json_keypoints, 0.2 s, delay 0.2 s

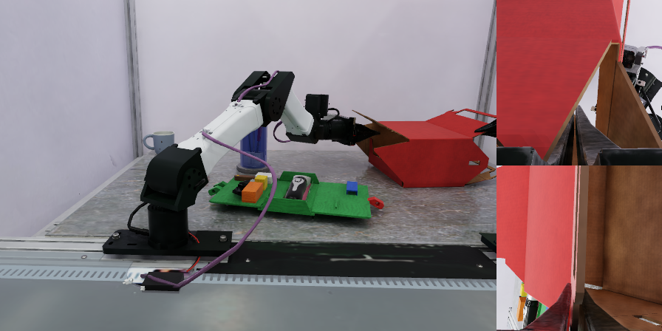R 388 -386 140, 70 68 -22, 8 -38 -92, 2. L 524 -163 108, 38 -92 -6, -1 -7 100, 0. Camera -551 157 300, 96 4 -26, 4 -100 0
{"right": {"points": [303.2, -466.8, 166.3, 386.8, -381.5, 150.4, 388.6, -390.0, 129.7]}, "left": {"points": [478.9, -51.6, 114.3, 524.1, -163.2, 117.5, 524.4, -161.9, 97.5]}}

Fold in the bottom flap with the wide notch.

{"right": {"points": [303.0, -466.9, 166.3, 386.8, -382.1, 149.3, 388.4, -389.7, 130.9]}, "left": {"points": [476.2, -57.8, 94.9, 522.3, -169.0, 94.1, 521.6, -167.3, 74.2]}}
